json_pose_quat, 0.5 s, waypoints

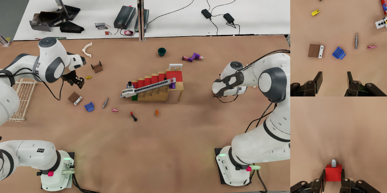R 441 -513 13, 0 0 -100, -98 21 0, 30. L 380 374 288, 0 0 -100, -37 -93 0, 51. Camera -157 -10 1206, 44 0 -90, -2 -100 -1
{"right": {"position": [0.441, -0.513, 0.013], "rotation": [0.002, 0.629, -0.777, 0.001], "gripper": 0.030}, "left": {"position": [0.380, 0.374, 0.288], "rotation": [0.001, 0.983, -0.186, 0.002], "gripper": 0.051}}

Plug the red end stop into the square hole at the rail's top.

{"right": {"position": [0.439, -0.513, 0.039], "rotation": [0.002, 0.628, -0.778, 0.001], "gripper": 0.000}, "left": {"rotation": [0.001, 0.983, -0.185, 0.001], "gripper": 0.052}}
